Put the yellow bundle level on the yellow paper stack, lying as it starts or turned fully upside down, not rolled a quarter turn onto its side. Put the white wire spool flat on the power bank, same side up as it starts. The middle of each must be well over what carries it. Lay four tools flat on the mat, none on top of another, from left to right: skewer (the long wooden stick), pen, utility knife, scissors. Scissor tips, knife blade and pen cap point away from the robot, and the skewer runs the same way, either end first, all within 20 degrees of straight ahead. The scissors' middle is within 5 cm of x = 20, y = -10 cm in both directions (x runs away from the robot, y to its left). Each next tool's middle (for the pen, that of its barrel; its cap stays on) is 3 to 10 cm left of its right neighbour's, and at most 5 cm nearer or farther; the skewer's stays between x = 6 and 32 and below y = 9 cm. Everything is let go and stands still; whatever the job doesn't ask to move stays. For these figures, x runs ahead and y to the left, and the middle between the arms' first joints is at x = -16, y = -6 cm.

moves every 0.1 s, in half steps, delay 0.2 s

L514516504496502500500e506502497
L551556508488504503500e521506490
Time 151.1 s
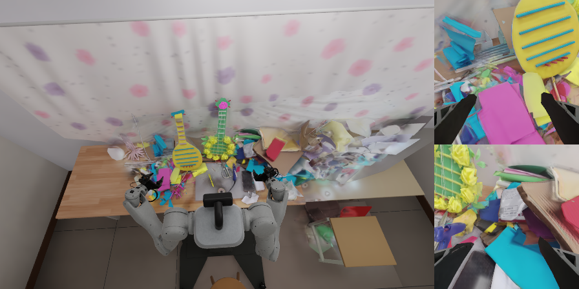C561 R569806369476557579595497532083e566795245 L392809357525560576595501468083e427797253

L597596511481508504500e542508482
L640614509477512504500e557510476
L651606502479514506500e559508476
L639578499485514504500e553504478
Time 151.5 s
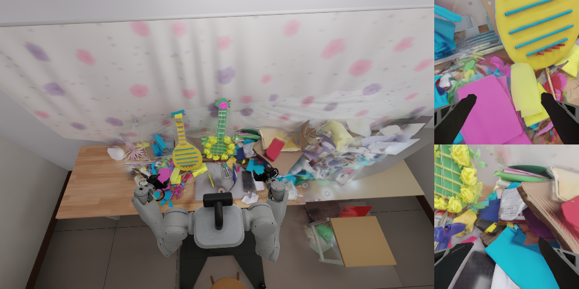C561 R569806369476557579595497532083e566795245 L408825360525569567593500464083e432798251

L595546496492508501500e536502484
L543518497e515500492
L510504499
hold
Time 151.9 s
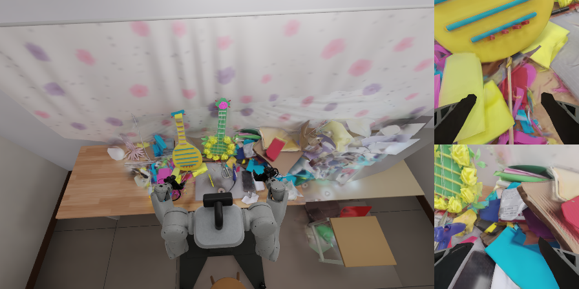C561 R569806369476557579595497532083e566795245 L427836359528574561591500458083e440799248

hold
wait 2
L503506506500502500460
L505510511500502500460
L505514511500500500460
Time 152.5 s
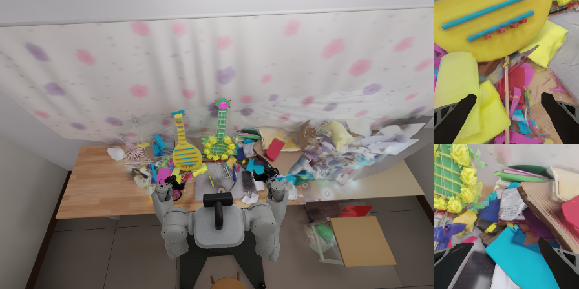C561 R569806369476557579595497532083e566795245 L428837360528574561591500458070e440799248

L503512510500500500470
L505514509500500500482
L503512508500500500493
L505512507
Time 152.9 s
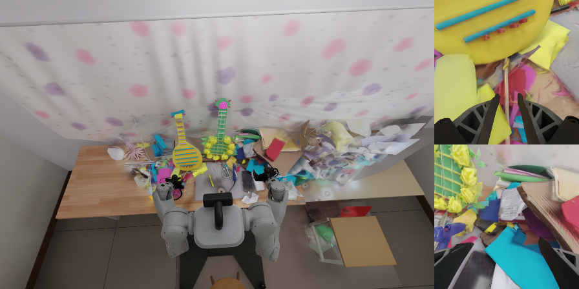C561 R569806369476557579595497532083e566795245 L428839362528574561591500458021e440800249

L503510506
L503510506
L503510506
L503510506
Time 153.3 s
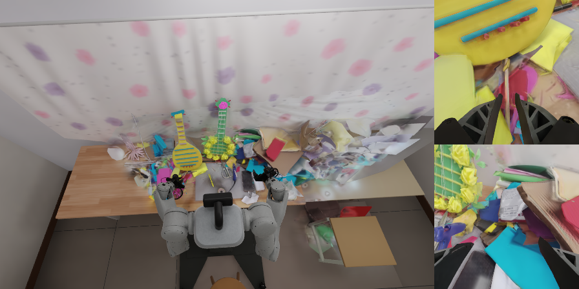C561 R569806369476557579595497532083e566795245 L429841363528574561591500458021e441800250

L503508506
L504506504
L504508504
L504510504
